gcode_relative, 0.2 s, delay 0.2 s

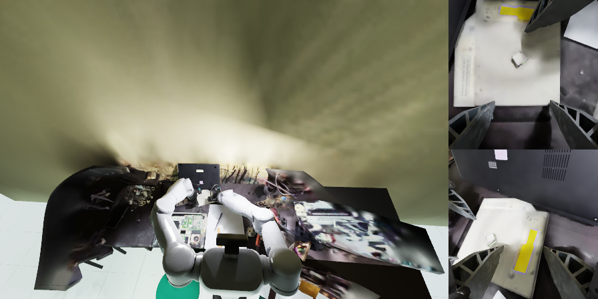R 535 160 20, 40 54 -74, 51 -80 -31, 48. L 500 272 13, 8 -21 -97, -94 -34 0, 65. Camera -126 6 1315, 67 4 -74, 5 -100 -2

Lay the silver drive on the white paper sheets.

T1 G91 G1 X0.4 Y-0.7 Z0.4 A-0.2 B0.0 C0.2 S44.9
T2 G91 G1 X0.0 Y0.0 Z0.0 A-0.2 B0.2 C0.0 S66.4
